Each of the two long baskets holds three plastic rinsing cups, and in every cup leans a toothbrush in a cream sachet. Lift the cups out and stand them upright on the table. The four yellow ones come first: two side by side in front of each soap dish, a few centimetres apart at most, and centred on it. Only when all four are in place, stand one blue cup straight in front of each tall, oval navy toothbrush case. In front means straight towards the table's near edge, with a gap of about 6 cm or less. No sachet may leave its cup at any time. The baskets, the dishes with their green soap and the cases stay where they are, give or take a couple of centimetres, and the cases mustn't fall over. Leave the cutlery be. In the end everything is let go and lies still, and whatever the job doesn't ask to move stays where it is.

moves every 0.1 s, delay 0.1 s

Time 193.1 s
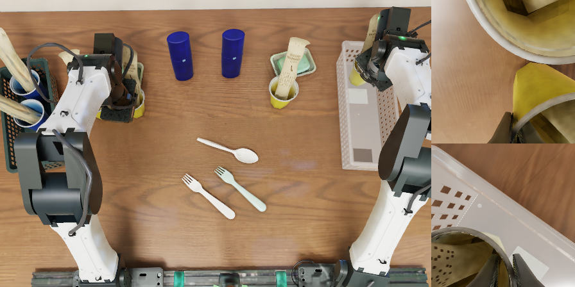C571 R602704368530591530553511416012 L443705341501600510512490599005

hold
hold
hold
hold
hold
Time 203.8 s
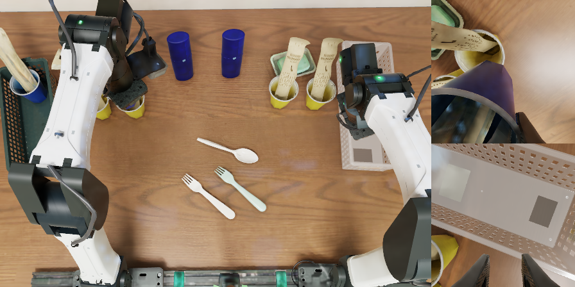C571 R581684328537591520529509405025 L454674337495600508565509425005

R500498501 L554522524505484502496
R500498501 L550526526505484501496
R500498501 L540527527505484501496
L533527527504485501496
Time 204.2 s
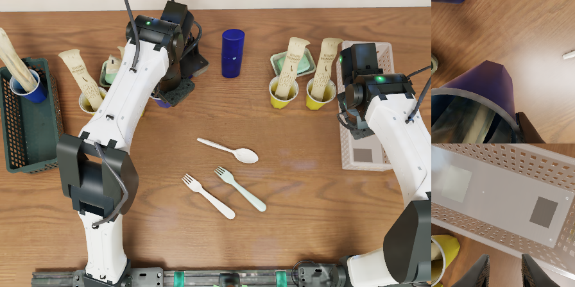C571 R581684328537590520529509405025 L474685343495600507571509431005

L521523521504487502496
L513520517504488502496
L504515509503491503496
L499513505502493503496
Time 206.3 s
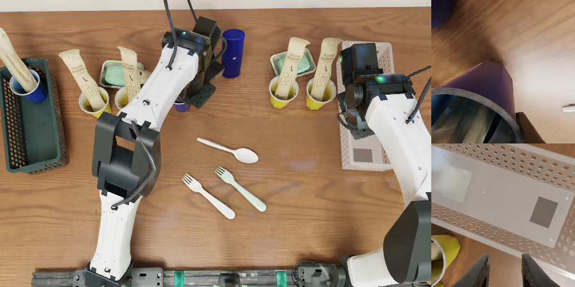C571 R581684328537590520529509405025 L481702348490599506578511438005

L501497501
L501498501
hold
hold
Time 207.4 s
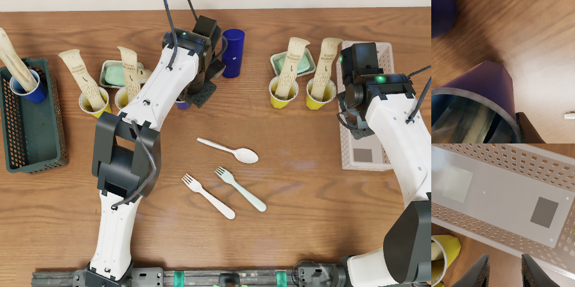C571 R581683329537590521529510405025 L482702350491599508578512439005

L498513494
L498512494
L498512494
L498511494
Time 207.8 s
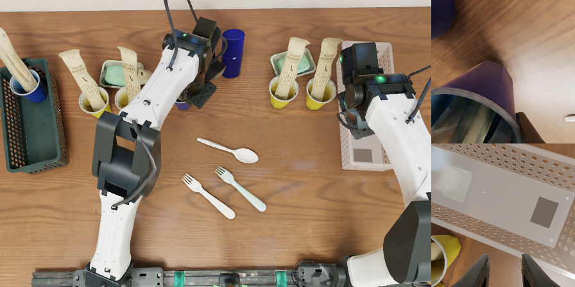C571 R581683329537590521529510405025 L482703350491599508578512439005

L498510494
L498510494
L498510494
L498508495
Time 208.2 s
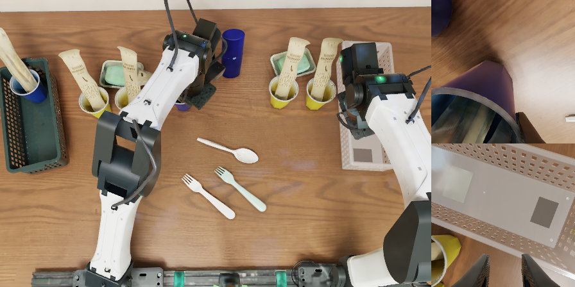C571 R581683329537590521529510405025 L482704349491599507578512438005

L499505498
L500503499
hold
hold
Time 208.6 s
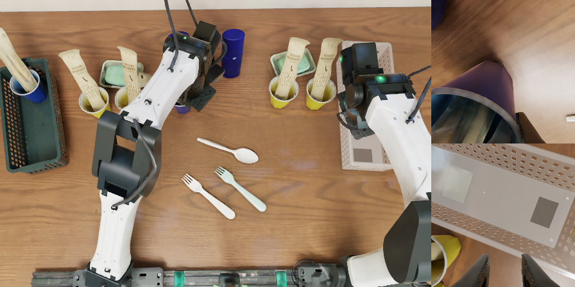C571 R581683329537590521529510405025 L482706348490599506578511438005

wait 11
L499497499500499500522
L499492498501497499522
L502485503503497498515
L505478507505498497500
L505470507506499497500
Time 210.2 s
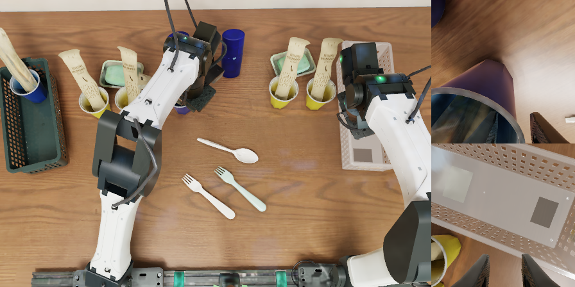C571 R581683329537590521529510405025 L481706348490599506579511440026

L505462507507500497500
L504448504506499498500
L502435503507499498500
L495429499509493498500
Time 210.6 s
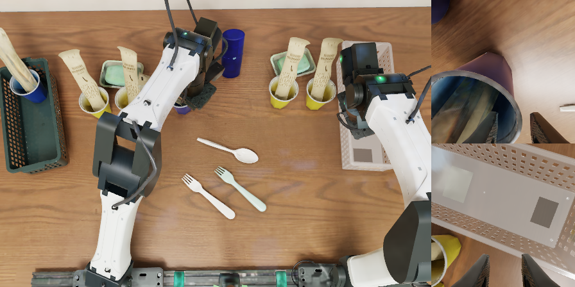C571 R581683329537590521529510405025 L482700347490599504580511440026

L485430490509487498500
L475432479509479500500
L468433475510473501500
L461440472511469502500
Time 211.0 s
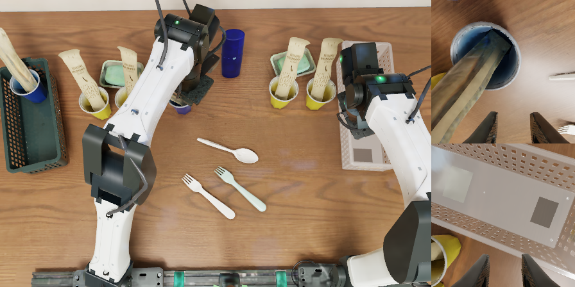C571 R581683329537590521529510405025 L479685342488599505586513450026

L455449473511465502500
L448458480511463503500
L445462484511462503500
L441470493512462503500
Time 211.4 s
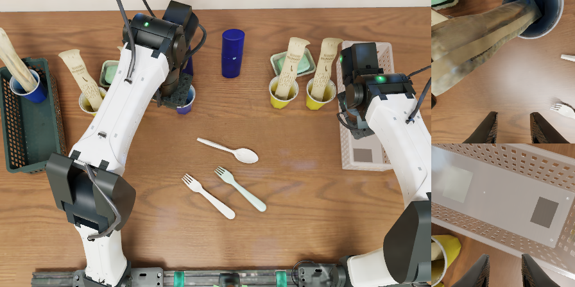C571 R581683329537590521529510405025 L467672334484598508597518481026

L439476499512463504500
L436482506511464504500
L435485511511465505500
L434486514513467505500
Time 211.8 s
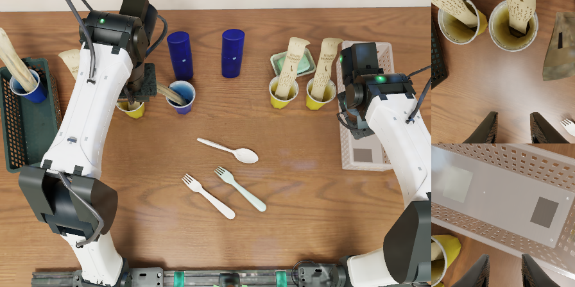C571 R581683329537590521529510405025 L450668334477597508596521519026

L434485517514468505500
L434487517514468506500
L433489516513468506500
L434493515513468506500
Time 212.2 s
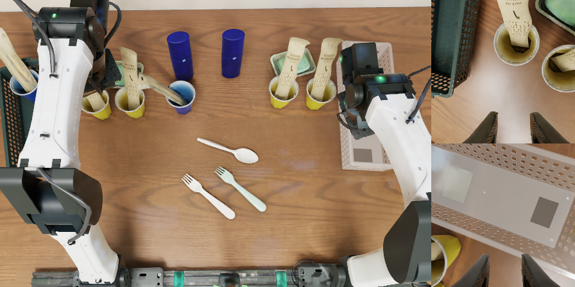C571 R581683329537590521529510405025 L430667339470595510583521551026

L434494514514468505500
L436496513514468505500
L436498511515468505500
L438503511515468505500
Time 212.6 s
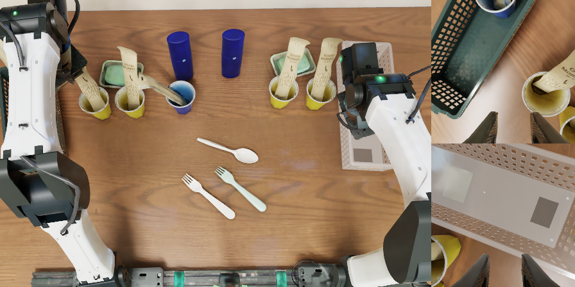C571 R581683329537590521529510405025 L411669344463592511561515577026

L438507510515468505500
L439511510514468504500
L440514509514468504500
L442515509515468504500
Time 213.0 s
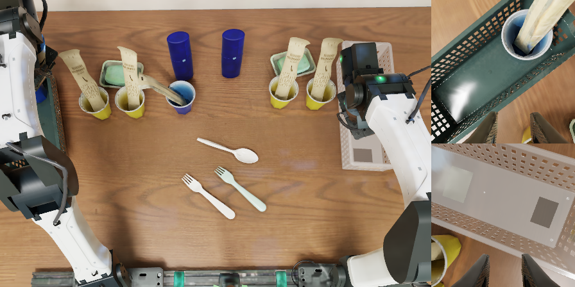C571 R581683329537590521529510405025 L393675348457590511534505594026

L443516508515469504500
L452516505513473504500
L459516501510477503500
L468515495506482502500
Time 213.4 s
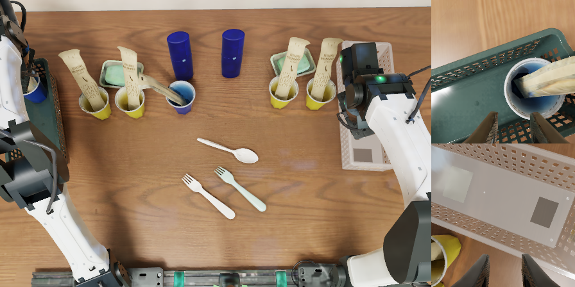C571 R581683329537590521529510405025 L378685352453588509506493600026

L472514492504484502500
L479508492503489502500
L484504492502492503500
L496506496499499502500
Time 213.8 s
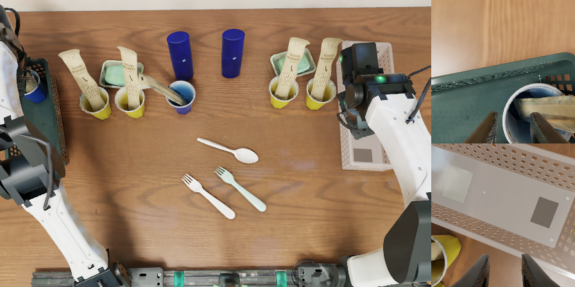C571 R581683329537590521529510405025 L373690352452587508493487599026

L504509500496504502500
L504505500496504502500
L501502499497503502500
L499501498497503502500
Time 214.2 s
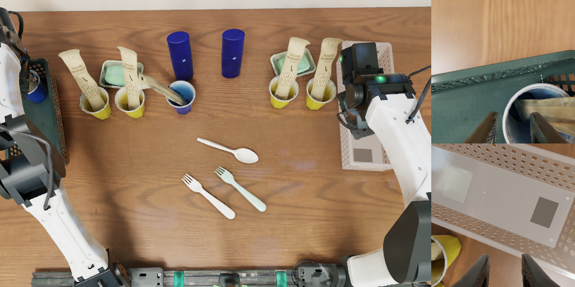C571 R581683329537590521529510405025 L373692352452587508493488599026

L497500496497502502500
L497499496497502502500
L497499497497501502500
L497499497
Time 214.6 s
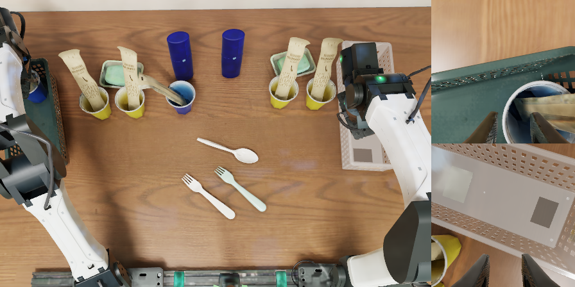C571 R581683329537590521529510405025 L374693352451587507495489599026

L498499498
L499499498
hold
hold
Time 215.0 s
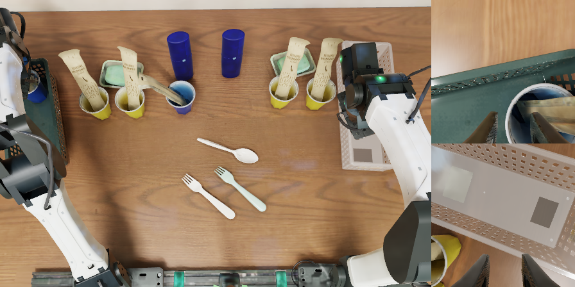C571 R581683329537590521529510405025 L373693351450587506496490599026

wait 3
L500506500
L500512500
L500514499
L501513496
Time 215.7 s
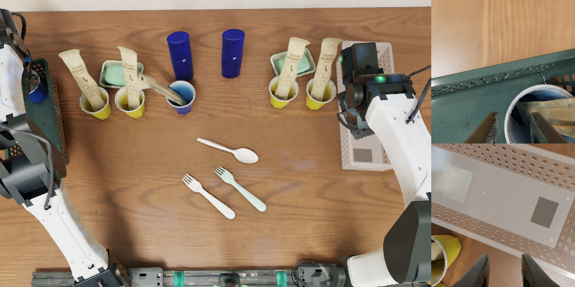C571 R581683329537590521529510405025 L373694352450586506496490599026

L501508498
L501506498
L500503499
L500503499
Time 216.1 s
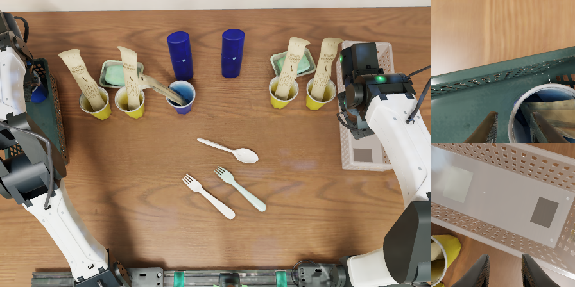C571 R581683329537590521529510405025 L373696351450586506496491599026

L500503499
L500503499
L500508498
L500513498
L501516500
L501517503
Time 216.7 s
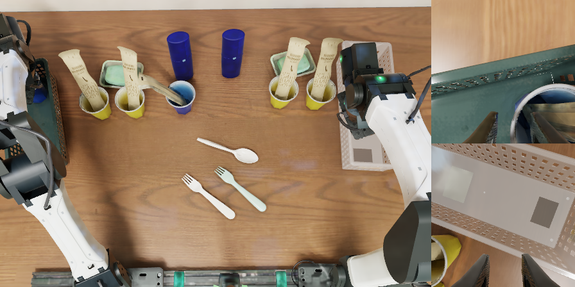C571 R581683329537590521529510405025 L373699351450586506496490599026

L501516504
L502516503499501499500
L503511501500501499486
L503508501500501500486
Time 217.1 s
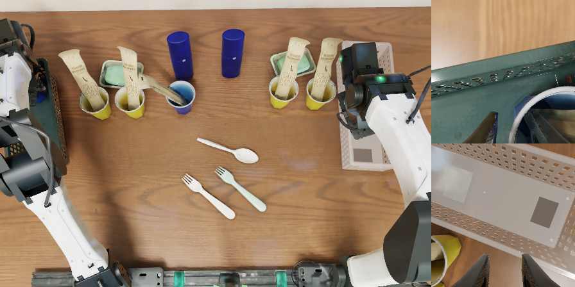C571 R581683329537590521529510405025 L373704352450586506496490599023

L503505501500501499493
L503503500
L504503500
L503503499
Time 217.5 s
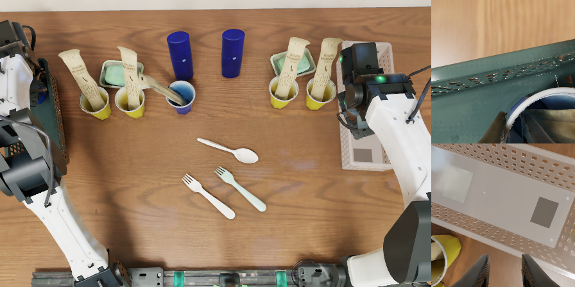C571 R581683329537590521529510405025 L373705352450586507496490599013

L503503499
L504503500
L503503500
L503503499
L503502500
L503501500499500499494
L503500500499500499494
L501487504503500501493
L498473509506500502490
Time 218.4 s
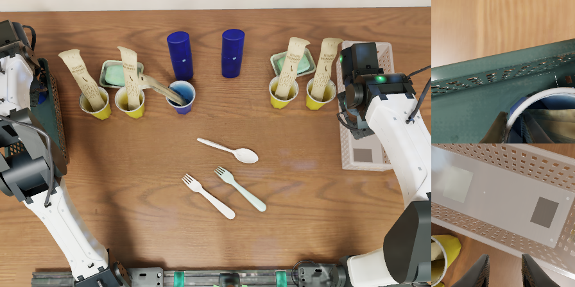C571 R581683329537590521529510405025 L373705352450586507496490599012

L498469507506500501490
L497464506506500501490
L496455503506500500490
L495446501507499499490
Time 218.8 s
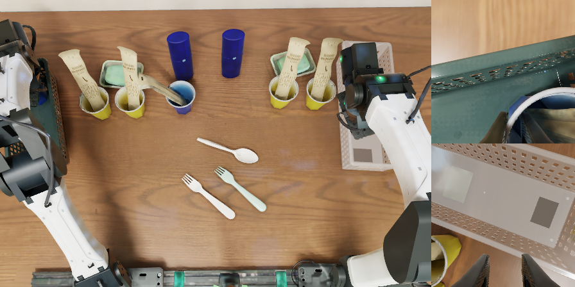C571 R581683329537590521529510405025 L374704351451587505496492600012

L500433493508502501490
L506422487510505503490
L516413479510510504490
L524415474508513504490
